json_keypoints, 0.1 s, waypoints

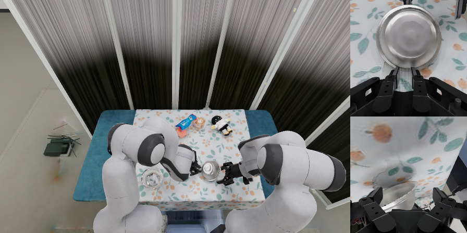R 317 -172 61, -5 75 -66, -96 15 25, 85. L 363 -56 35, 3 -66 -75, -100 -5 0, 21. Camera -102 68 1150, 62 4 -78, 7 -100 1
{"right": {"points": [323.6, -261.8, 140.3, 367.4, -179.8, 48.1, 267.1, -163.8, 74.4]}, "left": {"points": [358.6, 22.6, 125.5, 342.5, -57.6, 35.4, 383.1, -55.4, 35.3]}}

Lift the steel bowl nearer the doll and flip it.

{"right": {"points": [336.5, -257.9, 156.5, 371.4, -174.0, 65.1, 291.7, -147.5, 107.4]}, "left": {"points": [360.0, 23.9, 129.3, 343.1, -56.1, 39.0, 384.2, -53.9, 38.7]}}
